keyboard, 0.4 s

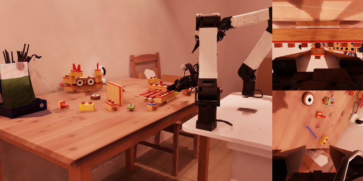R 350 118 1541, -62 71 33, -76 -65 -1, 47. L 170 262 1285, -81 34 48, -51 -1 -86, 31. Camera 334, 0 21 98, 100 0 0

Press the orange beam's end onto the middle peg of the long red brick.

L> f5 x13
